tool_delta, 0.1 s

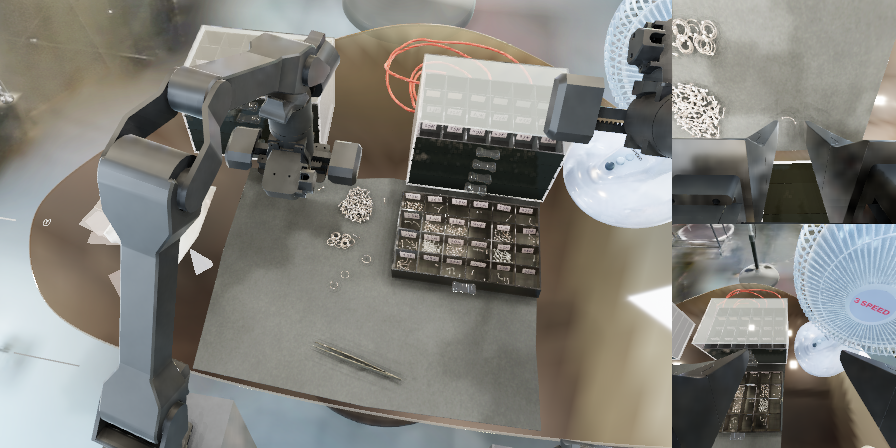R 306 426 430, 13 64 76, 99 0 -17, 85. L -59 676 531, 0 100 5, -98 -1 18, 24. Camera 702, 0 83 56, 100 0 0

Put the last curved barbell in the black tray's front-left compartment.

R500500500500500500501 L501500513500500499501
